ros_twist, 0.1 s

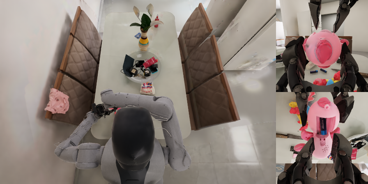R 349 155 268, 19 4 -98, 90 39 19, 35. L 347 179 226, 31 -80 52, -93 -36 0, 68. Camera 44 -36 1237, 38 1 -93, 0 -100 -1

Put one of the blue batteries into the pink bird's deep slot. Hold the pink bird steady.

right_twist: {linear: {x: 0.007, y: -0.018, z: 0.037}, angular: {x: 0.06, y: 0.02, z: -0.57}}
right_gripper: {position: 0.077}
left_twist: {linear: {x: 0.000, y: 0.000, z: 0.000}, angular: {x: 0.00, y: 0.00, z: 0.00}}
left_gripper: {position: 0.027}
